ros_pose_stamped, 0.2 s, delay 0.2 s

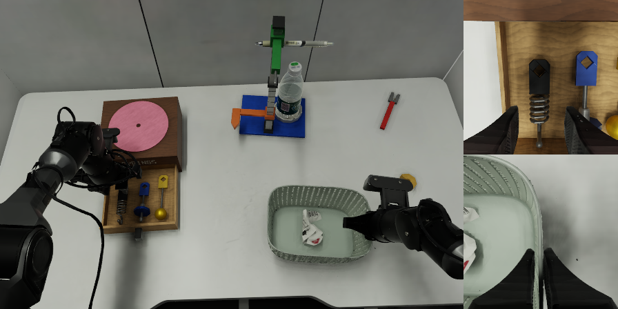R 268 -256 91, 31 7 -95, -9 -99 -10, 4. L 374 280 83, 0 0 -100, 4 -100 0, 32. Camera 11 6 880, 48 2 -88, -2 -100 -3
right_pose: {position: {x: 0.2677, y: -0.2564, z: 0.0910}, orientation: {x: -0.985, y: 0.054, z: -0.157, w: 0.042}}
right_gripper: {position: 0.0040}
left_pose: {position: {x: 0.3735, y: 0.2799, z: 0.0827}, orientation: {x: 1.000, y: 0.018, z: 0.002, w: 0.000}}
left_gripper: {position: 0.0324}

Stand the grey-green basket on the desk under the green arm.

right_pose: {position: {x: 0.3152, y: -0.2265, z: 0.0898}, orientation: {x: -0.985, y: 0.055, z: -0.157, w: 0.041}}
right_gripper: {position: 0.0000}
left_pose: {position: {x: 0.3735, y: 0.2797, z: 0.0827}, orientation: {x: 1.000, y: 0.019, z: 0.002, w: 0.001}}
left_gripper: {position: 0.0330}
